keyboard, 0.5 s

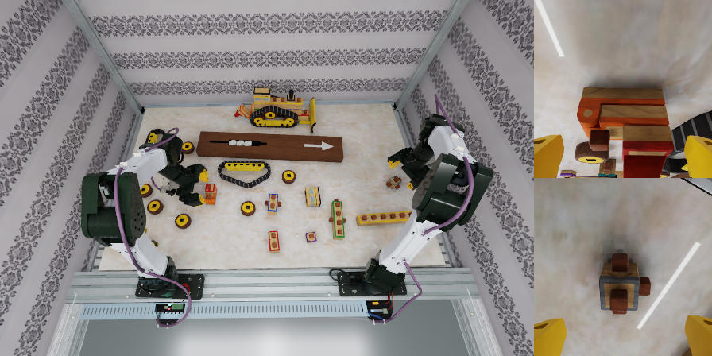R 458 775 444, 0 100 1, 45 1 -89, 76. L -231 794 401, 44 90 -1, 1 0 100, 77. Camera 848, -1 87 49, 100 1 0

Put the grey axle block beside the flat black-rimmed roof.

R> d1
